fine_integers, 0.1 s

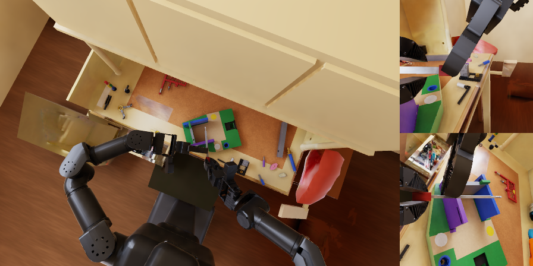R 405 -7 143, 40 60 -69, 47 -78 -41, 14. L 449 28 154, 24 -87 -44, -5 44 -90, 24. Camera 413 46 1126, 11 4 -99, 38 -93 0
40537,-698,14346,-24181,-4676,-7414,1393,44889,2846,15398,-2481,25137,-15517,2358

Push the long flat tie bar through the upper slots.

40537,-698,14346,-24181,-4676,-7413,0,44729,3550,15780,-2466,25132,-15524,2423
